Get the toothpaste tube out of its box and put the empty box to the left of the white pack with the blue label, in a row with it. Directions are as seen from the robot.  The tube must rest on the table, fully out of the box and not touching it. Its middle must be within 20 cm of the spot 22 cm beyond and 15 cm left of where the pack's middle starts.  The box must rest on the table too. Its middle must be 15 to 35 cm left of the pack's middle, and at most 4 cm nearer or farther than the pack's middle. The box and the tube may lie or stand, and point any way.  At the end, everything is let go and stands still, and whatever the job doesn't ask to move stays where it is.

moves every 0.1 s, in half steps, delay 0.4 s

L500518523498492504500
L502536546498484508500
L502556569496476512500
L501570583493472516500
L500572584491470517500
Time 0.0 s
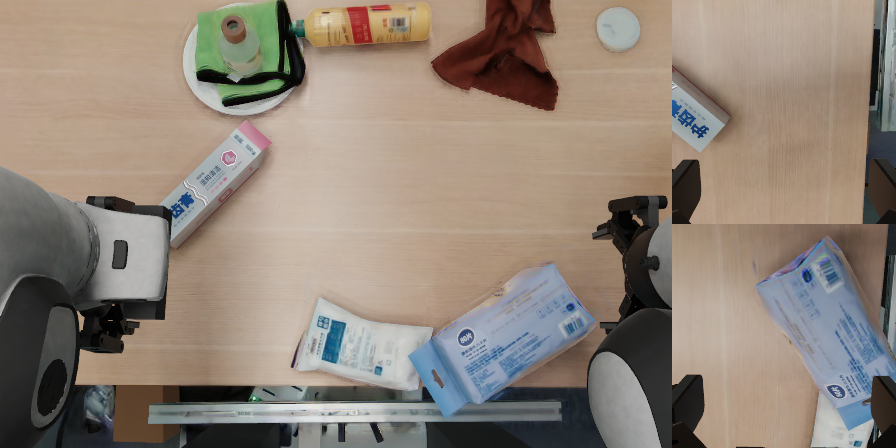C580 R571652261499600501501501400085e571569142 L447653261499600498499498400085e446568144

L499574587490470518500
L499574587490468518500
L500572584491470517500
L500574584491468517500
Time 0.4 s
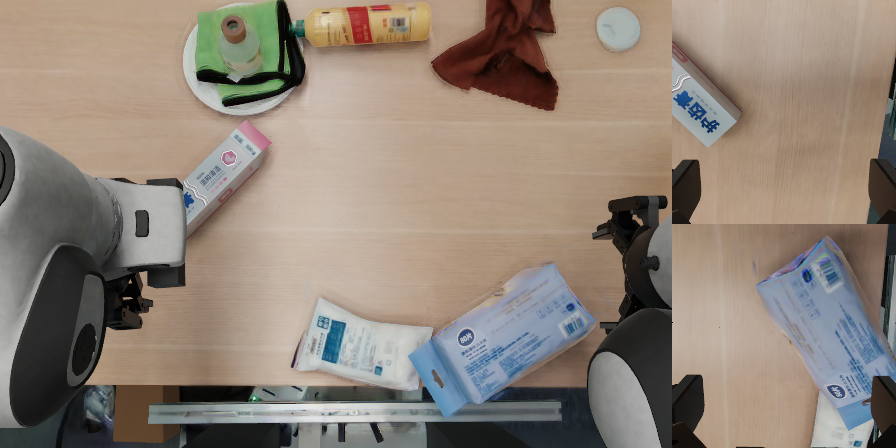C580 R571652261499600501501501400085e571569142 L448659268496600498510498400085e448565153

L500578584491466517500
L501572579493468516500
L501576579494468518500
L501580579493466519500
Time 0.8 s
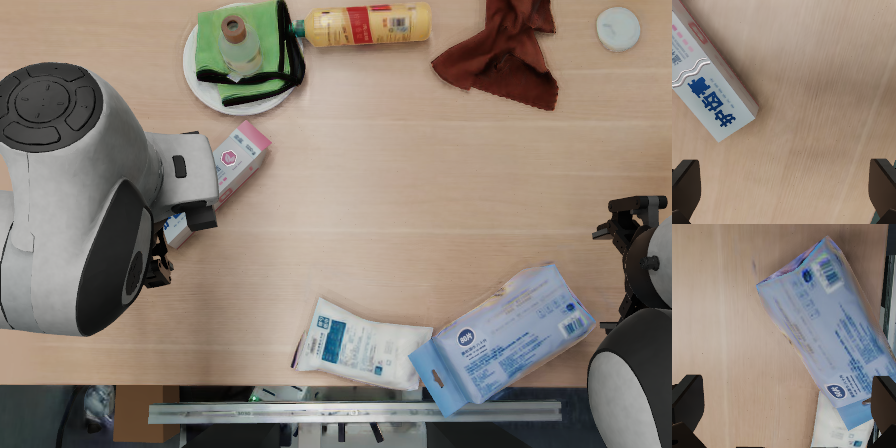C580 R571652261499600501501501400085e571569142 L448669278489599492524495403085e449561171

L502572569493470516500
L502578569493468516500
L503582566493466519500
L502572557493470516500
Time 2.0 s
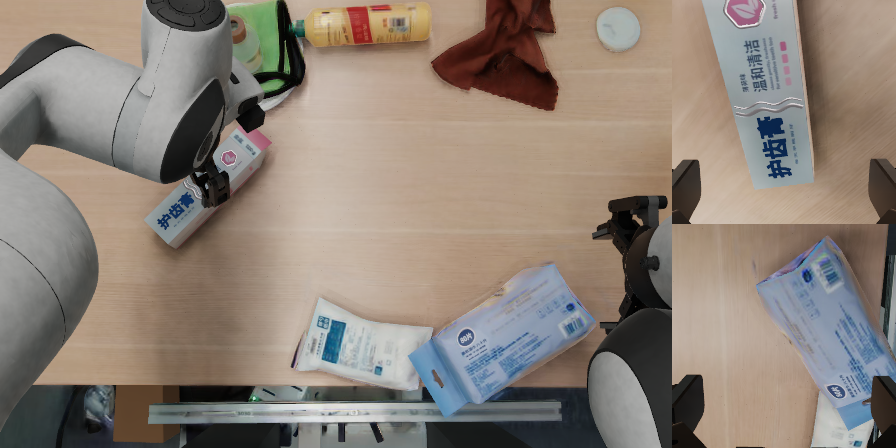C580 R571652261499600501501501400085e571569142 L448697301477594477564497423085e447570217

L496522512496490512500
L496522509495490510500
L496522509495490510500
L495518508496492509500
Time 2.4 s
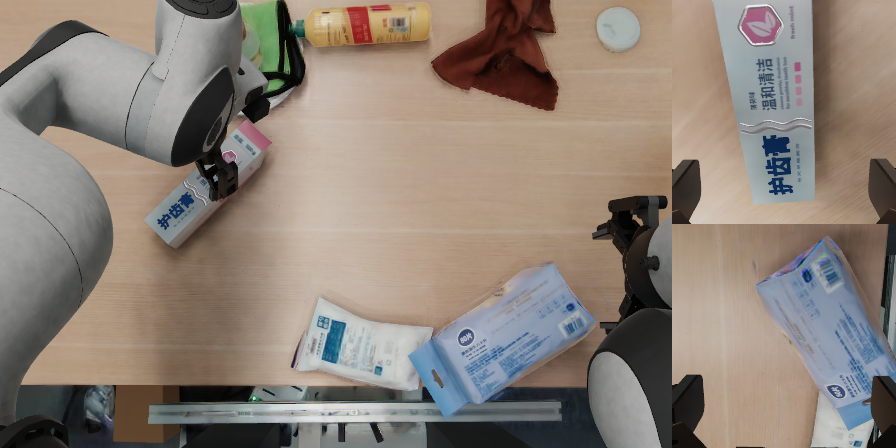C580 R571652261499600501501501400085e571569142 L449701303476593474569498427085e447574222

L496514505495494508500
L495508503495496508500
L497504502497498507500
L497502502497498507500
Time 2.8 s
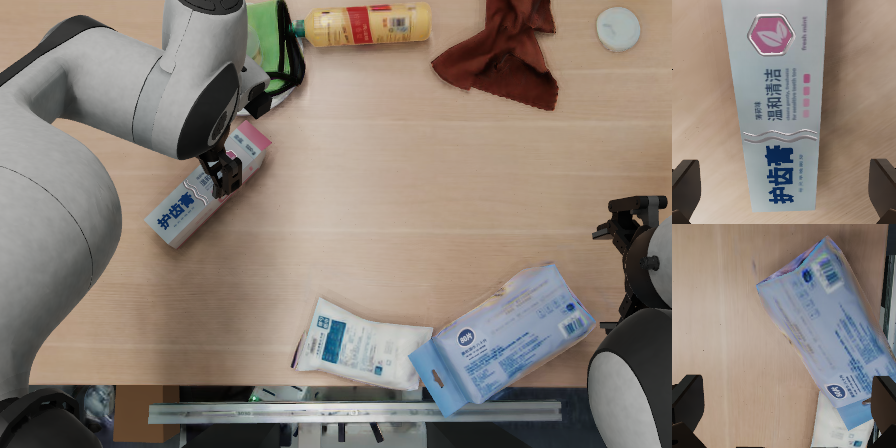C580 R571652261499600501501501400085e571569142 L449703304475593472572498430085e447576225

L496504500497498507500
L496504500497498507500
L495504499497498507500
L497504499497498507500
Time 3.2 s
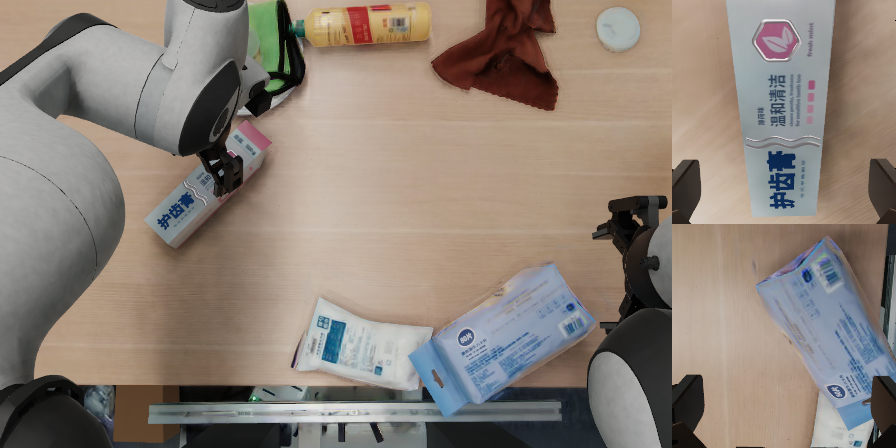C580 R571652261499600501501501400085e571569142 L449704305475592471572498431085e447577226

L497504499497498507500
L497504499497498507500
L497504499497498507500
L495504499497498507500
L496504500497500507500
L498504501
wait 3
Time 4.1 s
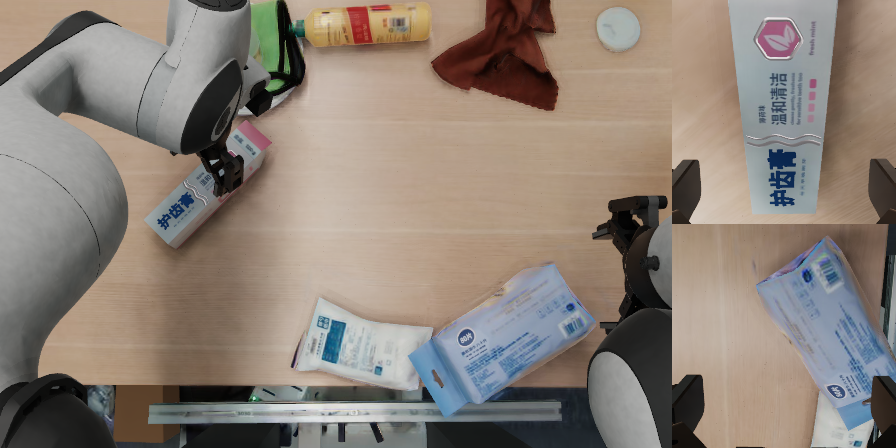C580 R571652261499600501501501400085e571569142 L449704305474592471573499432085e448577227

hold
hold
hold
hold
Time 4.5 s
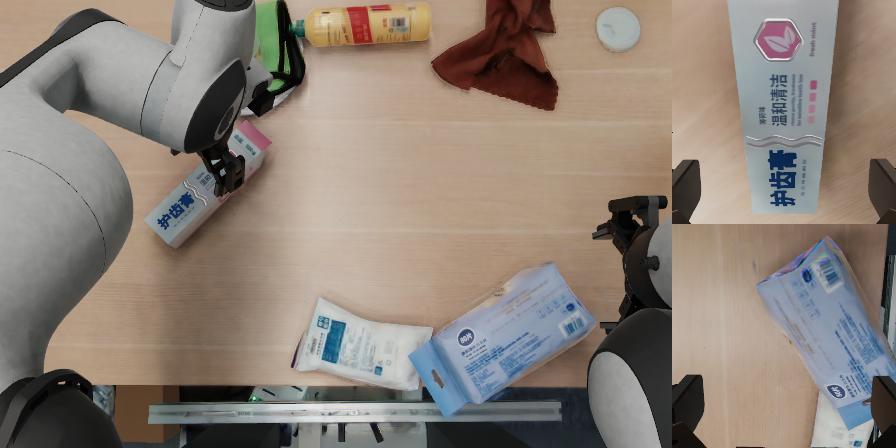C580 R571652261499600501501501400085e571569142 L449704305472591470573500431085e448577227

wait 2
L497516495
L492534491
L488554484
L485570479
L485576479
L487574478
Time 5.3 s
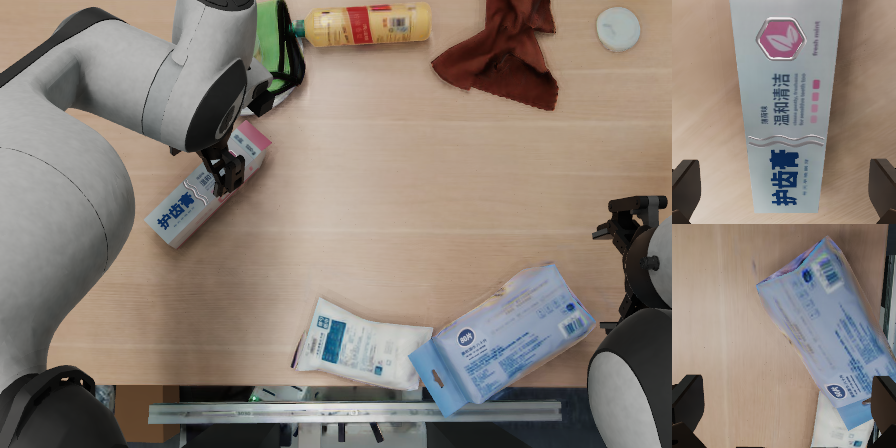C580 R571652261499600501501501400085e571569142 L448705305472591470573500431085e448578228

L489564481505500497500
L490554483507500496500
L493540488507500496500
L496532489507500496500
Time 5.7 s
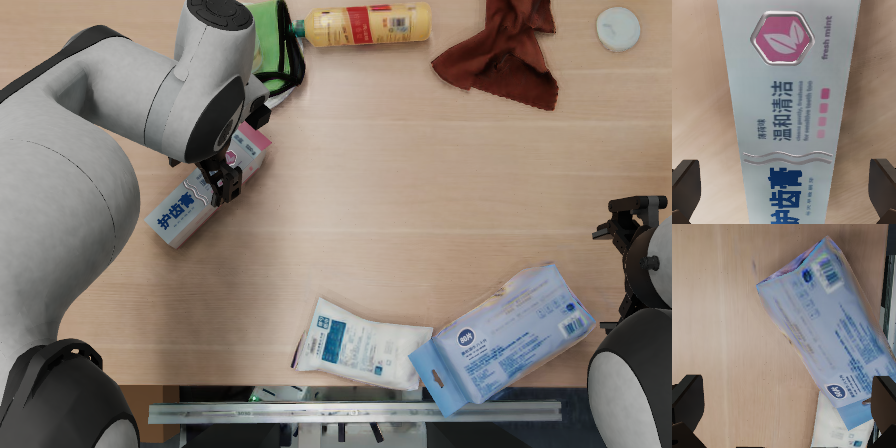C580 R571652261499600501501501400085e571569142 L446713302471590468573499432085e448580231

L499520494507500496460
L501512495507502496460
L502508496505502497460
L503506498505502497460
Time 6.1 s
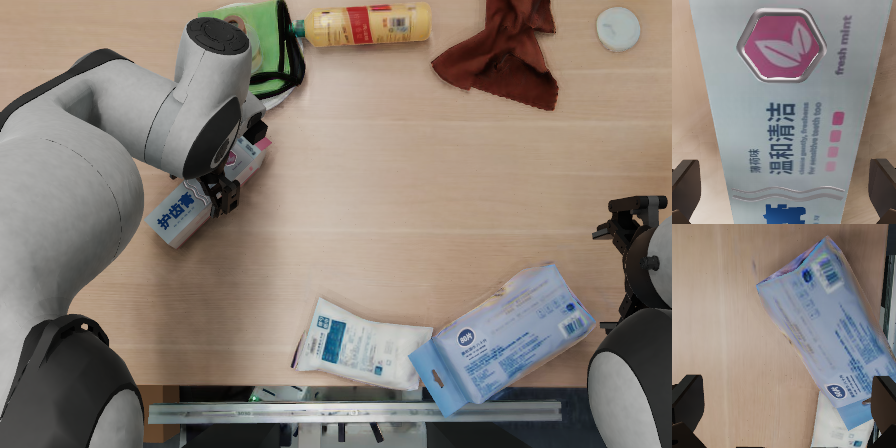C580 R571652261499600501501501400085e571569142 L444721300471590468573499432085e447583234

L503504498505500497460
L503506498505500497460
L502506496505500497460
L502506496505500497460
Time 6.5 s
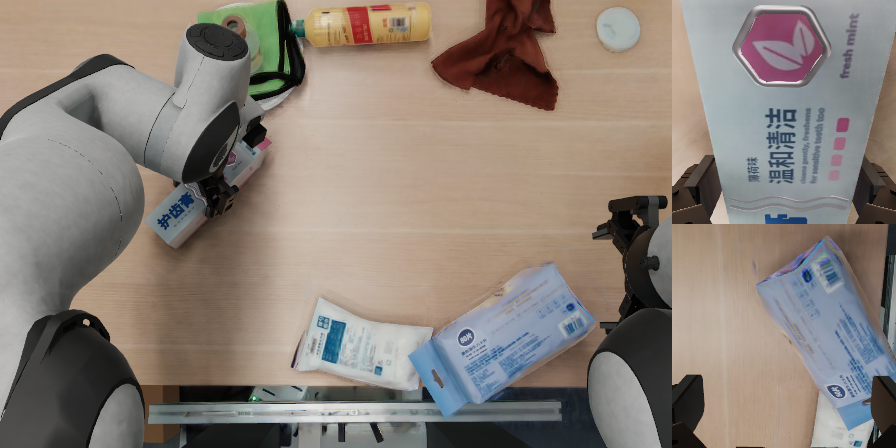C580 R571652261499600501501501400085e571569142 L443722300471590468573499432061e447583234

L502506496505500497460
L502506496505500497490
L502506496505500497490
L502506496505500497490
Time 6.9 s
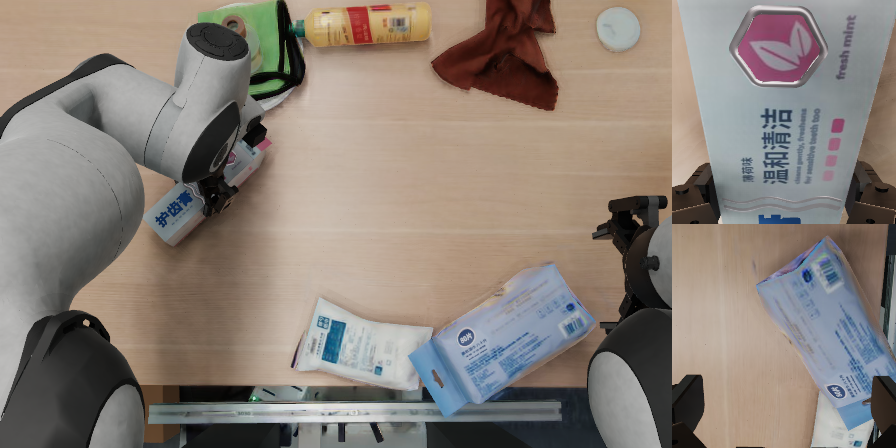C580 R571652261499600501501501400085e571569142 L443722300471590468573499432055e447583234

L502506496505500497490
L504488495
L504468495
L520444483499500498490
L536420474497500502490
L559414458491502505490
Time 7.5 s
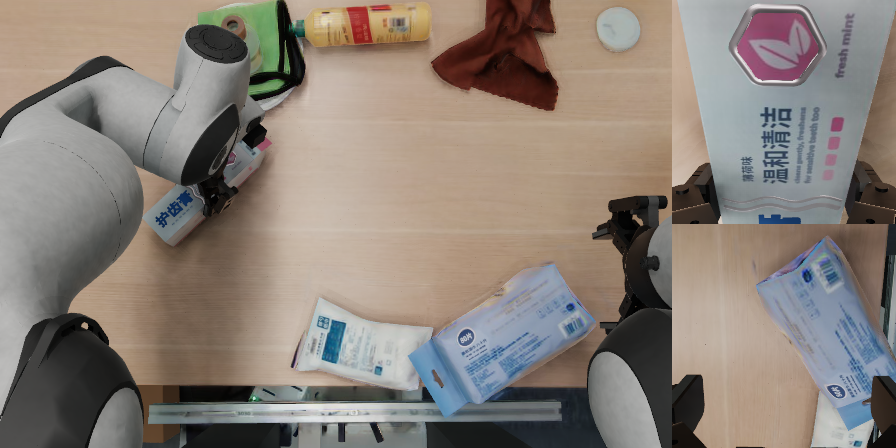C580 R571652261499600501501501400085e571569142 L443722300471591469573500431055e447582233

L575414443486502508490
L581426437483502510490
L585440432481502511490
L582452431482500513490
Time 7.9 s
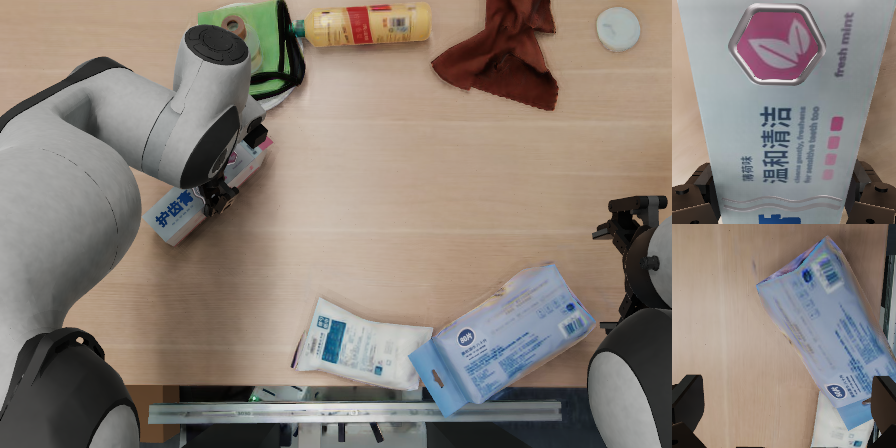C580 R571652261499600501501501400085e571569142 L445719299471591471572501431055e448580231

L578458432482500513490
L581462433480500514490
L578462436479500515490
L574464444479500515490
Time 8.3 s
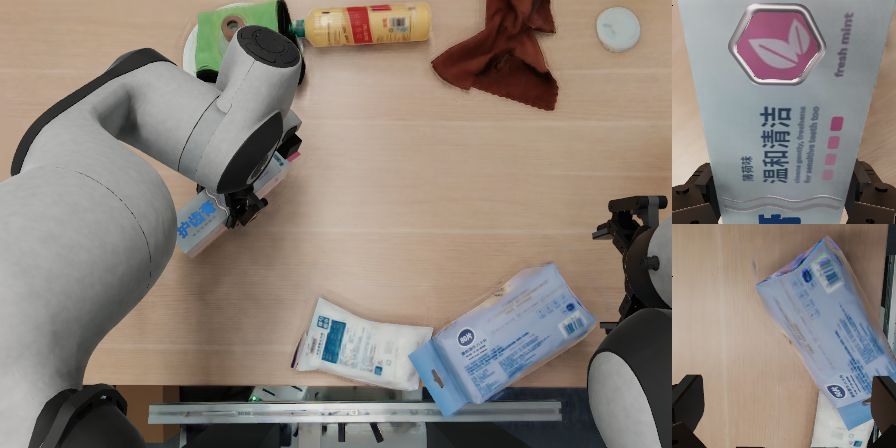C580 R571652261499600501501501400085e571569142 L456712292465588467571502429055e453577227

L556466461481500511490
L550466474478498513490
L544468483476496514490
L539472491478496513490
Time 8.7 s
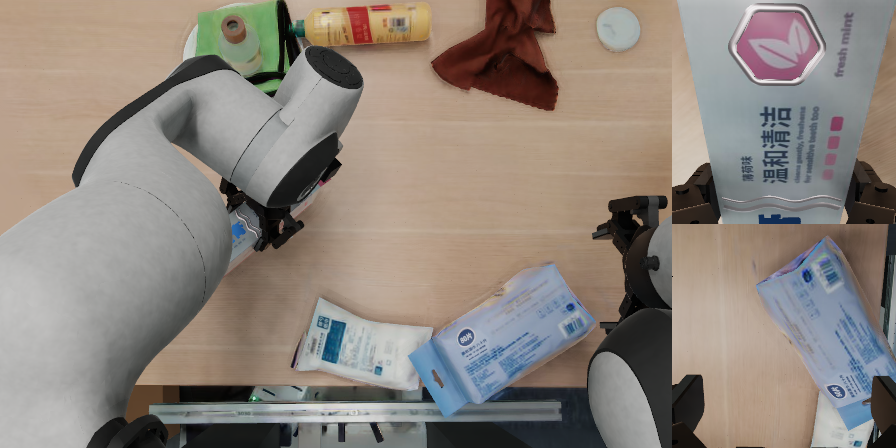C580 R571652261499600501501501400085e571569142 L467710283458583462569502428055e457577226

L534470498475496517490
L530466503474496518490
L528462508470496520490
L527460514471496522490
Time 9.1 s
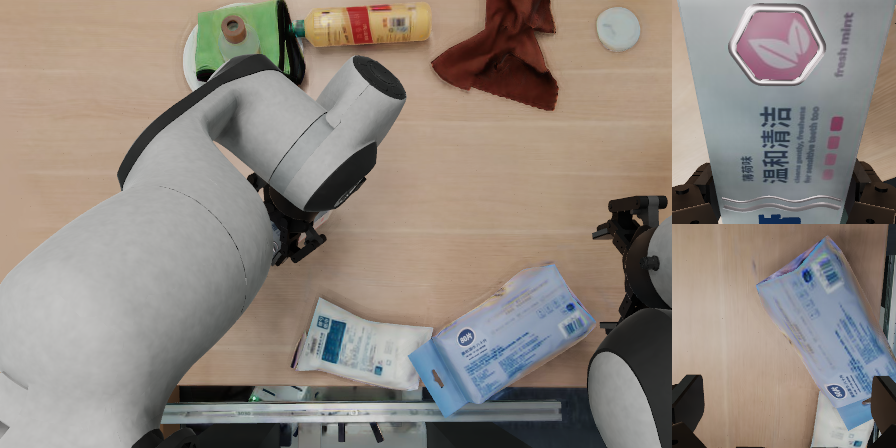C580 R571652261499600501501501400085e571569142 L473707279452577458568503427055e461578226

L526462517471496522490
L524464516473498521490
L520472514479498515490
L513476511485498509490
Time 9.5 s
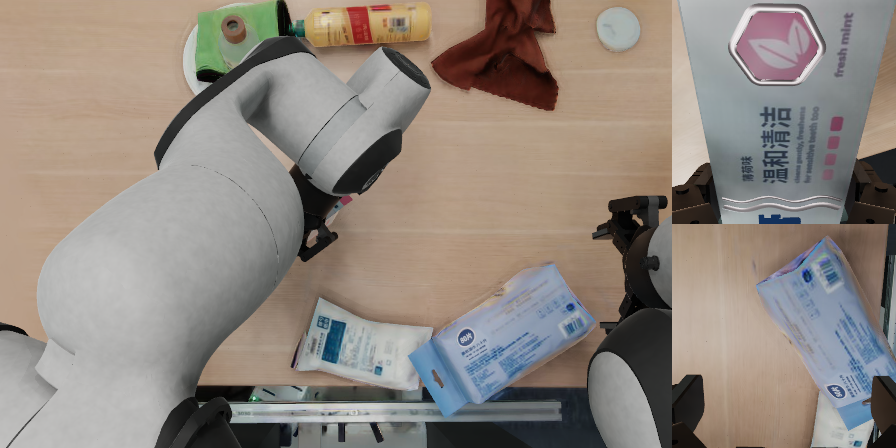C580 R571652261499600501501501400085e571569142 L475704278446569451569502427055e464583231

L510476508488498507490
L506474506491498505490
L505472504491500505490
L504472502491500505490
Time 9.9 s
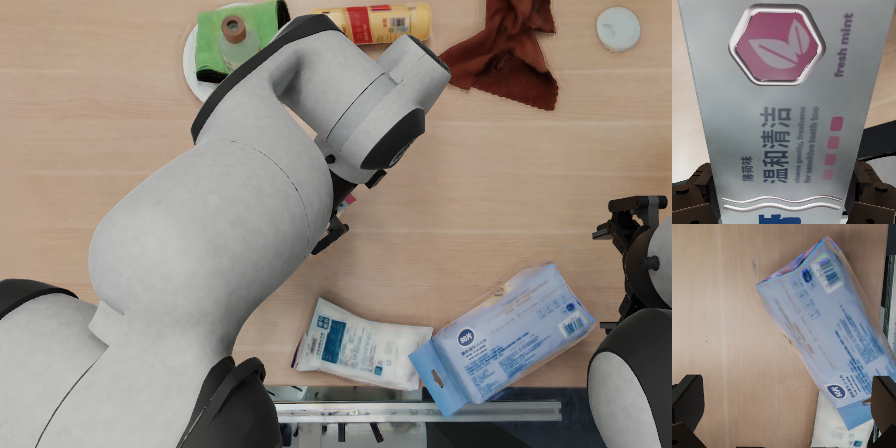C580 R571652261499600501501501400085e571569142 L478702279442560445569501428055e468589236

L505472501490500503490
L505474501490500503490
L505474501492500502490
L505476501492500502490
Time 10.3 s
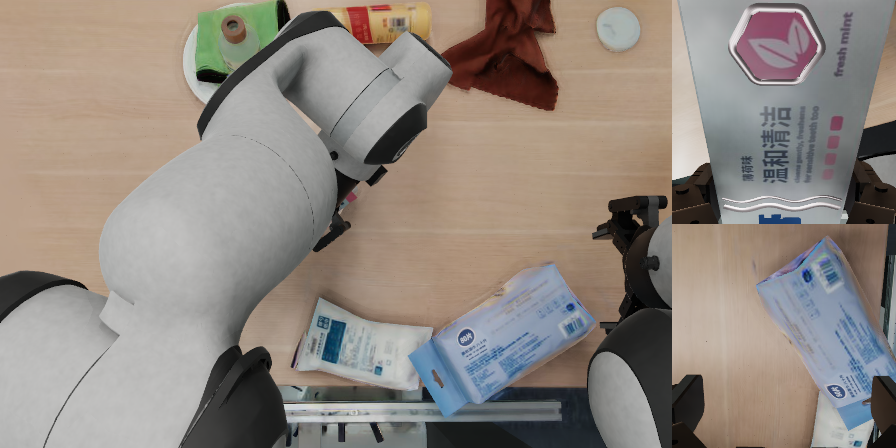C580 R571652261499600501501501400085e571569142 L478703280441559444569501428055e468590237

L505476501492500502490
L505476501492500502490
L505476501492500502490
L505476501492500502490
L504478500492500502490
L504484500492500502490
L502492499493500500490
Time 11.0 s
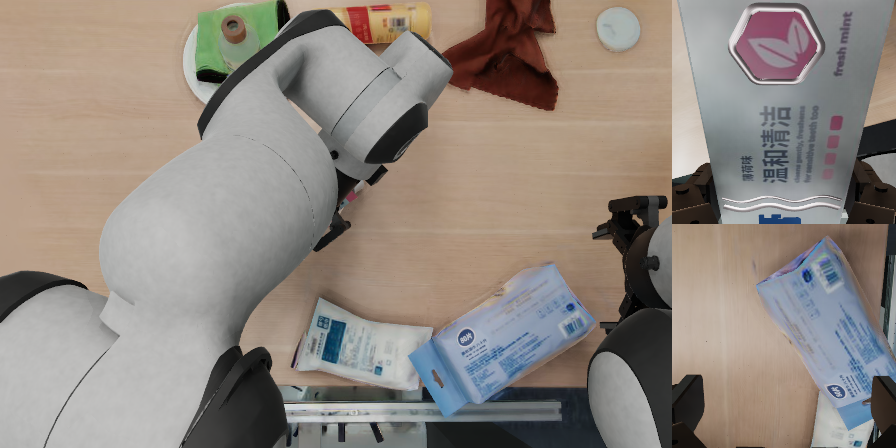C580 R571652261499600501501501400085e571569142 L478702280441559444569501428055e468590237

hold
hold
hold
hold
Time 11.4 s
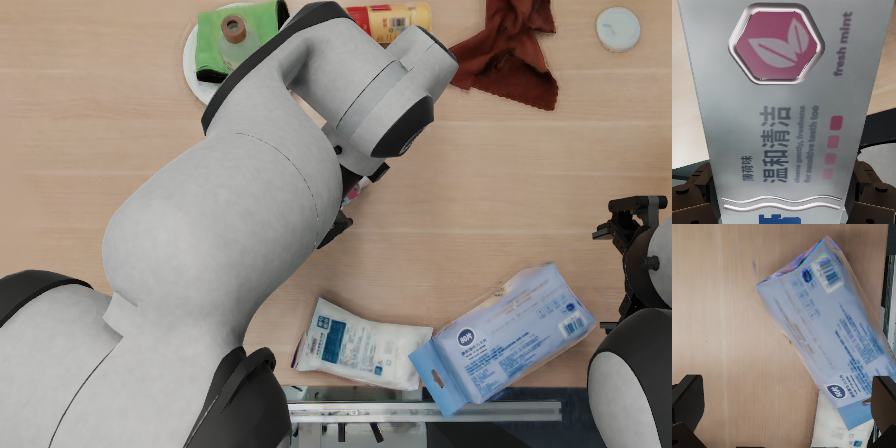C580 R571652261499600501501501400085e571569142 L479700281440557443570502428055e469591237

hold
hold
hold
L502500496
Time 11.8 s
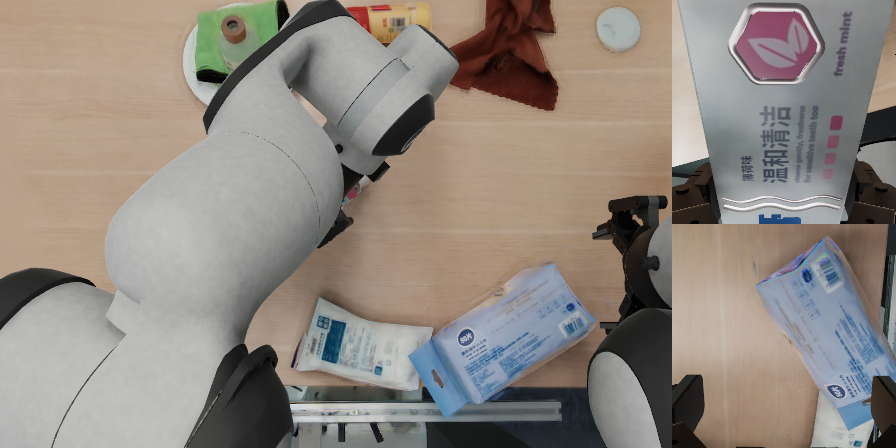C580 R571652261499600501501501400085e571569142 L479699281440556443570501428055e469591237

hold
hold
hold
hold
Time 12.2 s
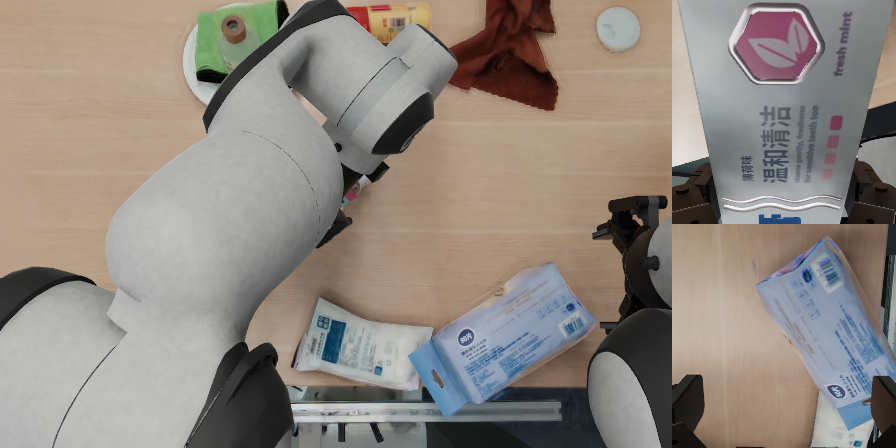C580 R571652261499600501501501400085e571569142 L479699281440556442569500428055e469591238

L491502489502500499490
L479502477
L464506463505500497490
L449508451508500493490
L440512443513500490490
L435514439515500486490
L435516434518500484490
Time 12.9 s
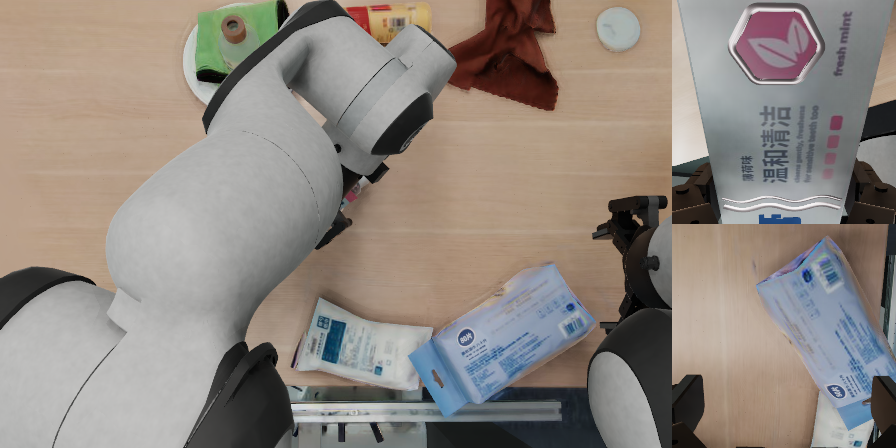C580 R571652261499600501501501400085e571569142 L478700280440555442569499428055e469591237

L435518432520502483490
L437520431520502483490
L437522431521502480490
L438522432523502479490
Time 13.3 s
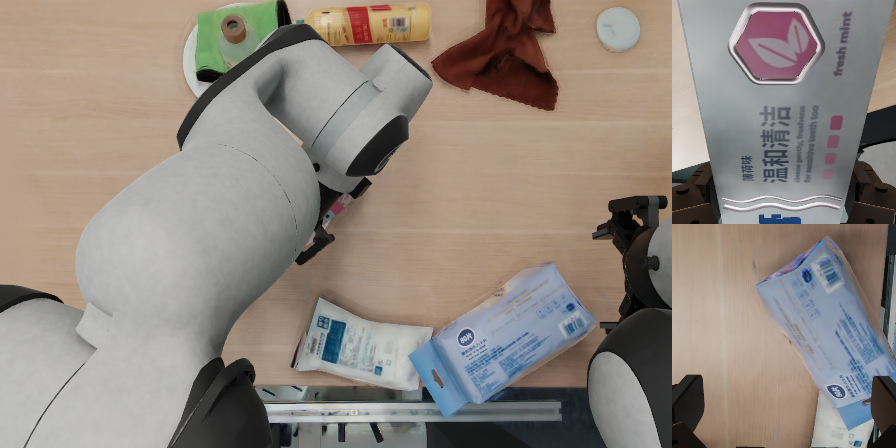C580 R571652261499600501501501400085e571569142 L472703274442558442570499429055e466586234

L439524434524502478490
L437524431526504477490
L436524429528508476490
L434526425529514475490
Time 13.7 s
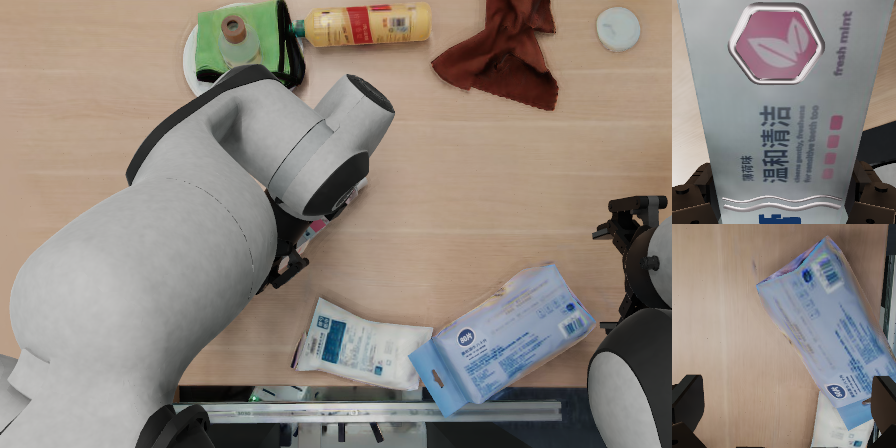C580 R571652261499600501501501400085e571569142 L464707267447565446570499429055e461579227

L431526425531520474490
L433526424528522473490
L436524424528524473490
L440522429525524476490
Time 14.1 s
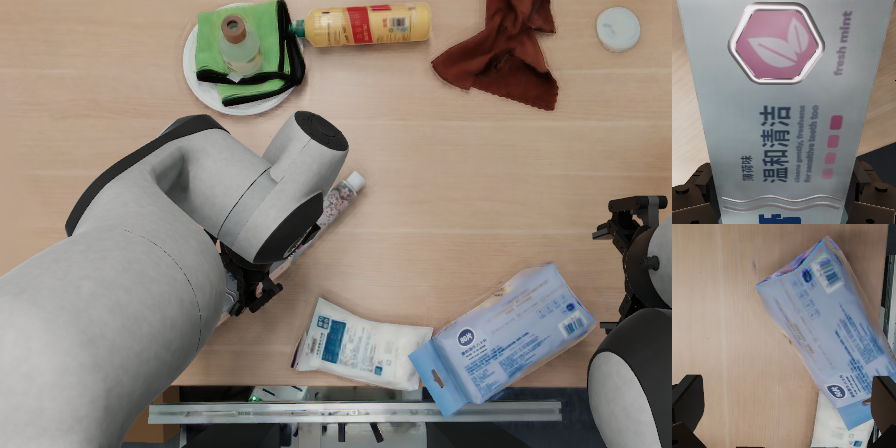C580 R571652261499600501501501400085e571569142 L456712259454575452570498429055e456572219

L444522431524522478490
L454520439519518481490
L463520447517514485490
L475516459512510488490
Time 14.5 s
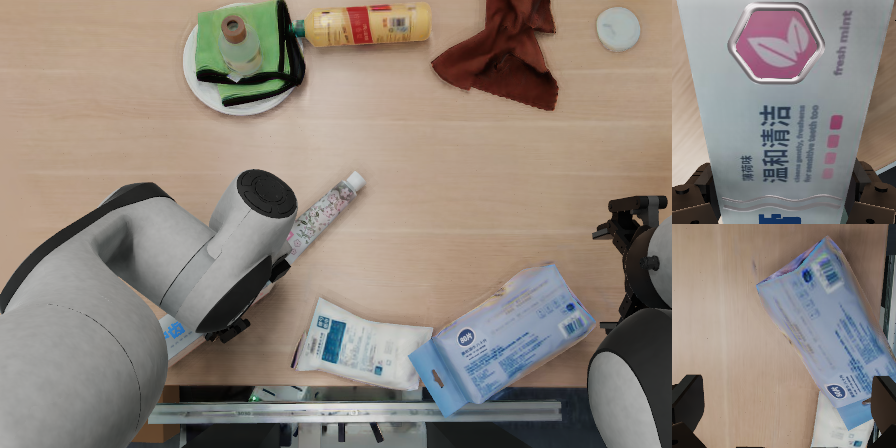C580 R571652261499600501501501400085e571569142 L447717251460584464564498423055e452567208

L484512470511506491490
L494506478509504492490
L498504480508504493490
L500502481507504496531
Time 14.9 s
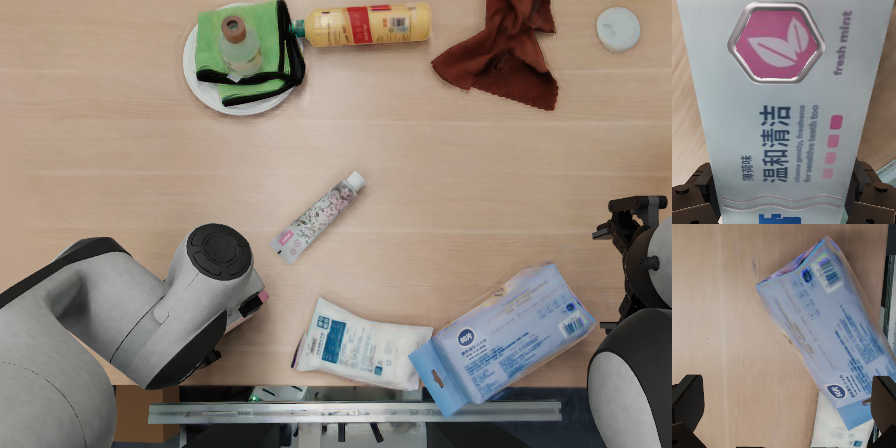C580 R571652261499600501501501400085e571569142 L440721244464589472558498418055e449564202

L501502483505504497531
L501500483505504497531
L502500485505502497524
L502500487507502496516
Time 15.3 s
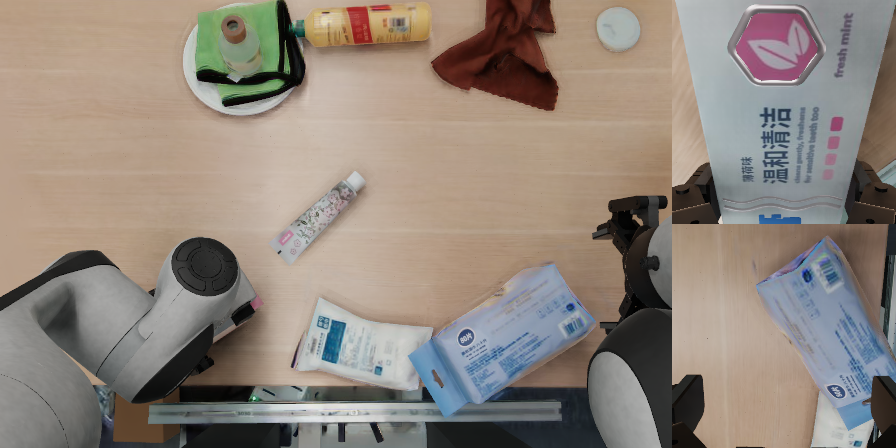C580 R571652261499600501501501400085e571569142 L438722243465590474557499418055e448564202

L502500487507502496507
L502500487507502496500
L502500487507502496500
L502500487507502496500
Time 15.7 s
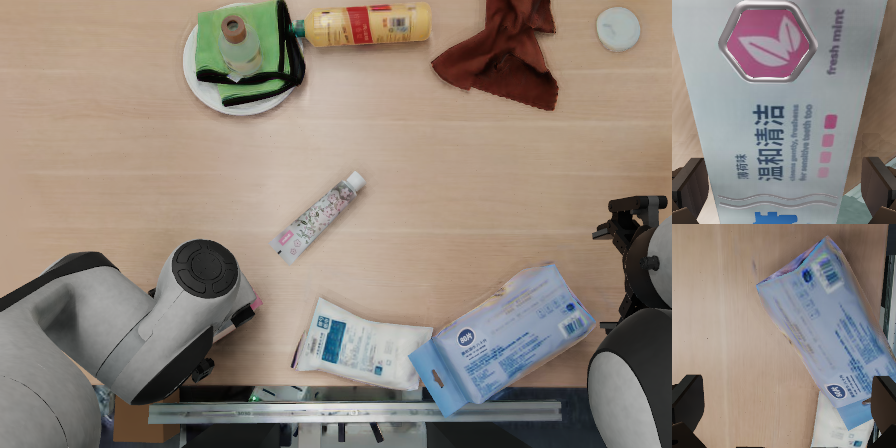C580 R571652261499600501501501400085e571569142 L438722242465590474557499418082e447564202

L502498487505502497500
L501498490
L502496496
L503498501
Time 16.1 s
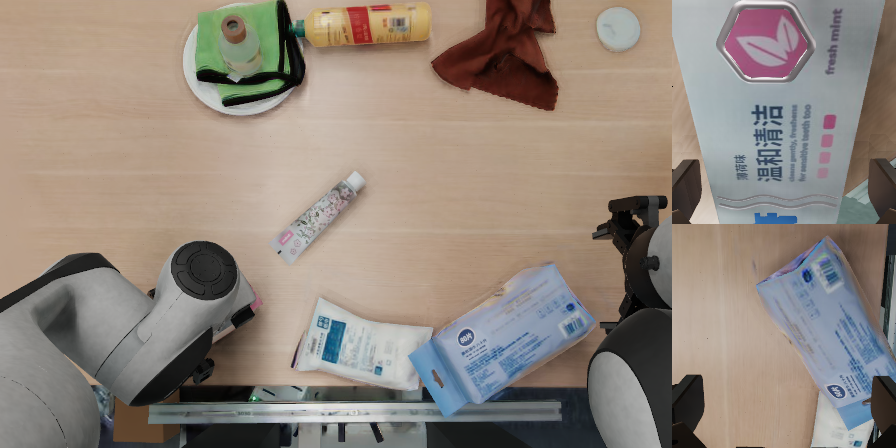C580 R571652261499600501501501400085e571569142 L438723242465590475556499417085e447564201

L509484506
L512472509
L525440515
L536412518
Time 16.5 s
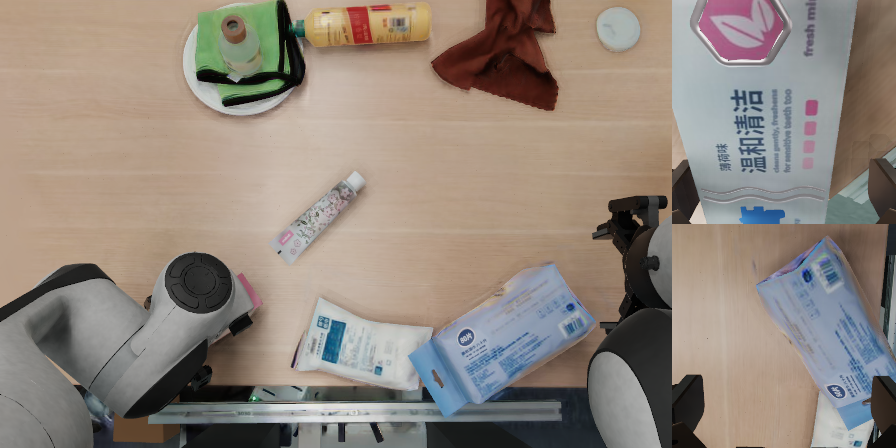C580 R571652261499600501501501400085e571569142 L438722240466591477555499417085e447564199

L546386521
L552370527
L554366528
L556368527
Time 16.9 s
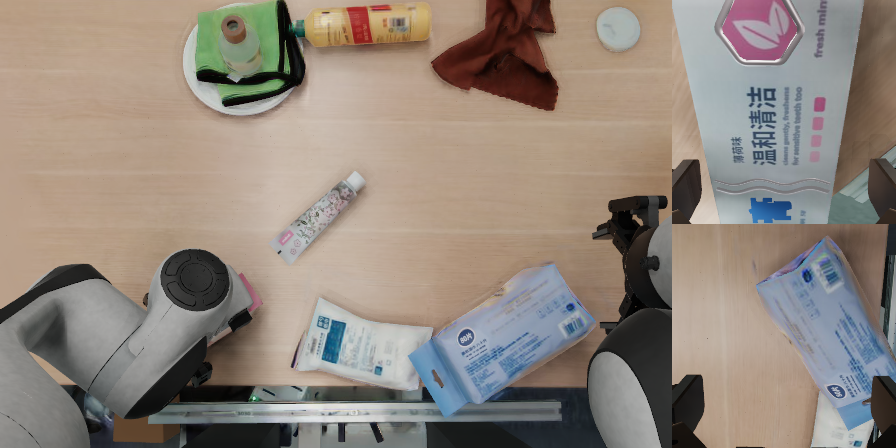C580 R571652261499600501501501400085e571569142 L439719242467592477556500417085e447563195

L549390519
L544412511
L534446503495502499500
L527472495493500500500
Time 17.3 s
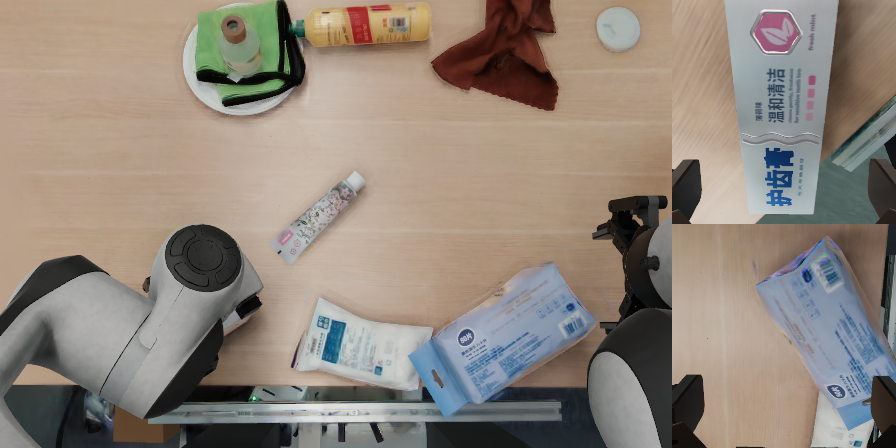C580 R571652261499600501501501400085e571569142 L444703246466592478556501417085e448561179

L523488491492500498500
L522494489490500499500
L521494492492502498500
L521494492492502498500
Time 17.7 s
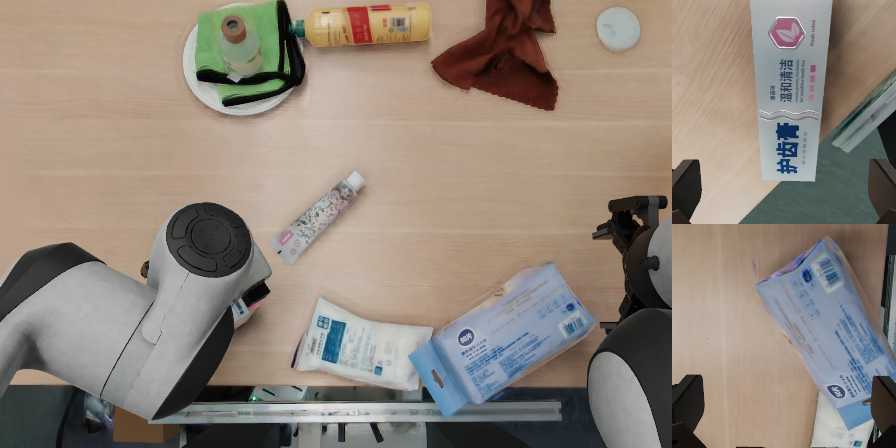C580 R571652261499600501501501400085e571569142 L447691250466592481556503417085e447561169

L521494492492502498500
L521494492493500500500
L521494492493500500500
L521494492493500500500
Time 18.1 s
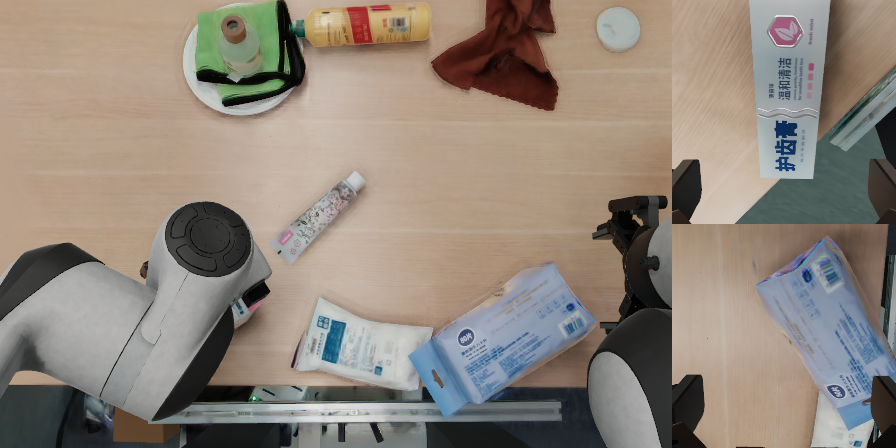C580 R571652261499600501501501400085e571569142 L448691249466592480556503417085e447561168

L521494492493500500500
L521494492493500500500
L521494492493500500500
L519494496493502500500
L514496501
L507498503
hold
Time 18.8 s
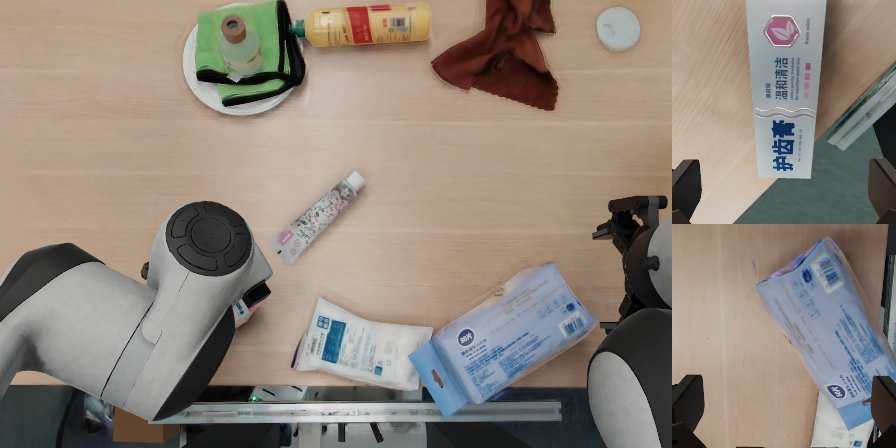C580 R571652261499600501501501400085e571569142 L448690249466592479556502417085e447561168

hold
L501504502
L501504502
L501504502
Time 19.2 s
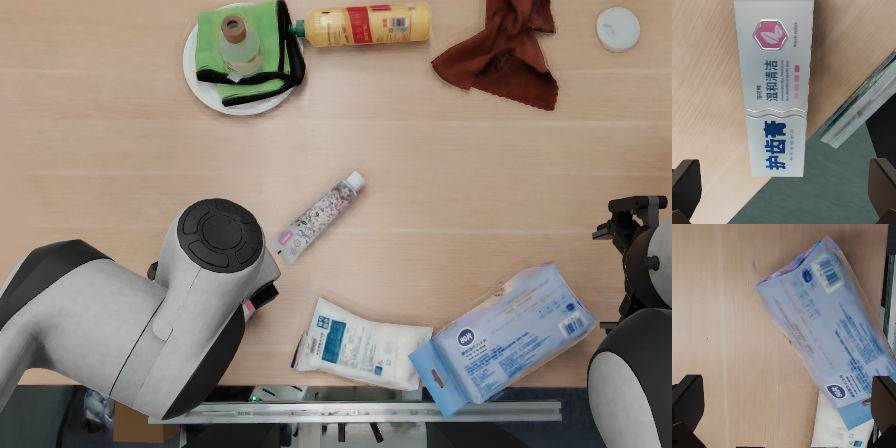C580 R571652261499600501501501400085e571569142 L450689248466591478556501417085e447561168

hold
hold
hold
hold
hold
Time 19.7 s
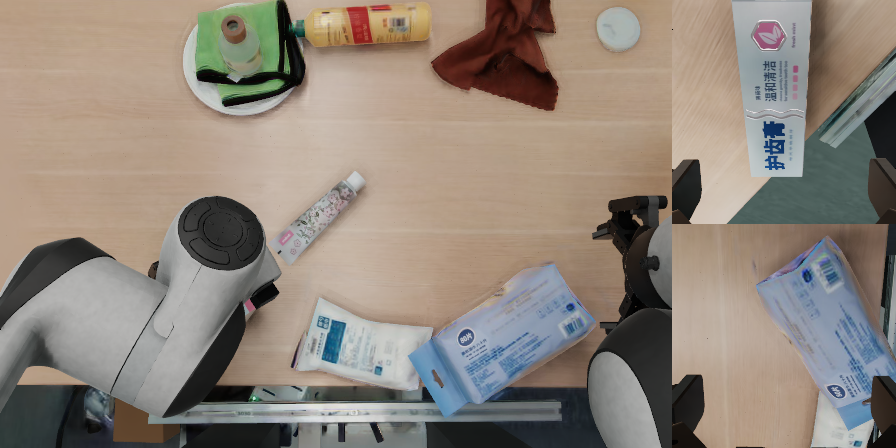C580 R571652261499600501501501400085e571569142 L450690248466591477555500417085e448561168

hold
hold
hold
hold
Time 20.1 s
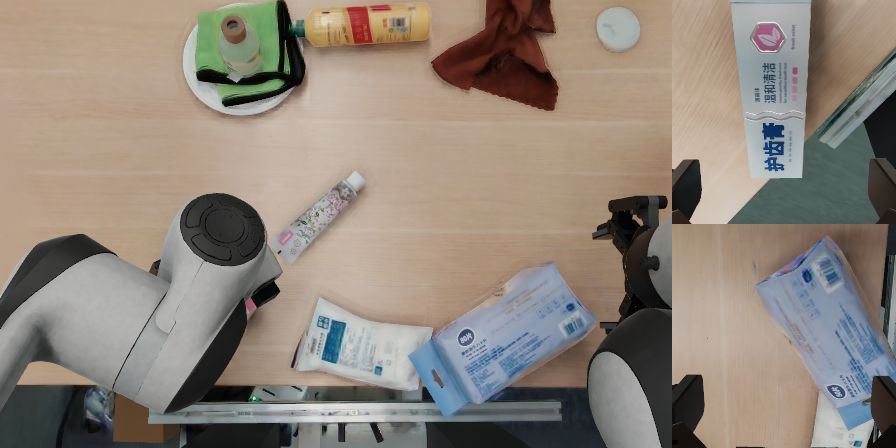C580 R571652261499600501501501400085e571569142 L450690249466591477555499417085e448561170

hold
hold
hold
hold
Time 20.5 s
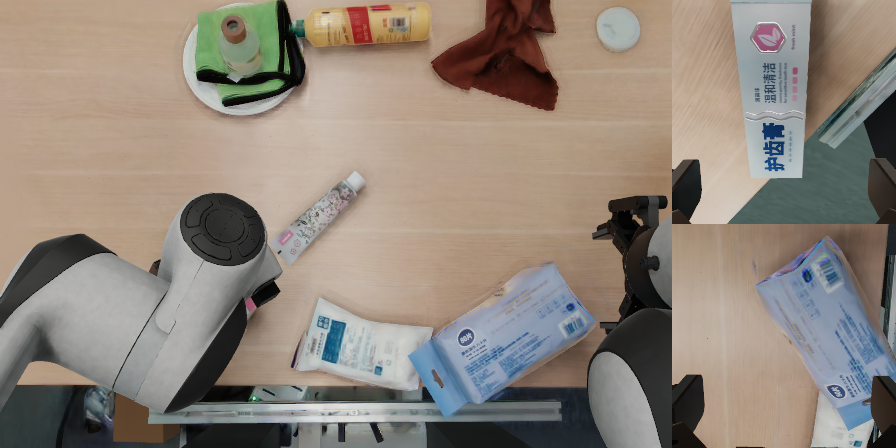C580 R571652261499600501501501400085e571569142 L450690249466591477555499417085e448561170

hold
hold
hold
hold
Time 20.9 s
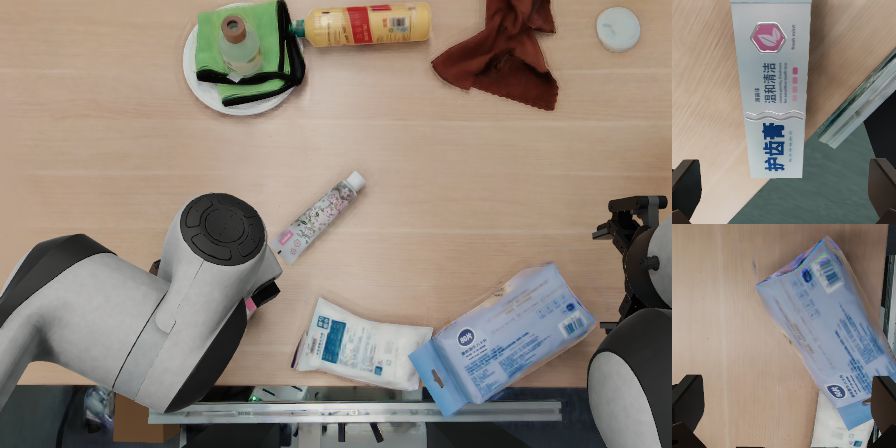C580 R571652261499600501501501400085e571569142 L450690249466591477555499417085e448561170

done
